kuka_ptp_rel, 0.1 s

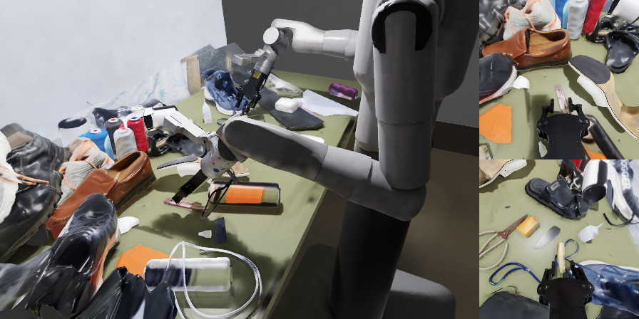R joints 34 33 -27 -67 -14 16 69, 525 -226 62, 27 47 -84, 95 -28 15, 39. L joints 12 -1 -13 -117 26 61 -36, 411 284 45, 64 -4 -77, -7 -100 -1, 38. Camera -65 852 581, 42 -75 -52, -87 -49 -1

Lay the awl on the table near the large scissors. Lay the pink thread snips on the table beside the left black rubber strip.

R: PTP_REL {A1 0.70, A2 -1.41, A3 -0.68, A4 2.40, A5 -0.49, A6 -1.09, A7 -1.03}
R: GRIP(38.0)
L: PTP_REL {A1 -0.90, A2 -0.54, A3 -0.20, A4 2.04, A5 0.00, A6 -1.28, A7 0.64}
L: GRIP(38.5)
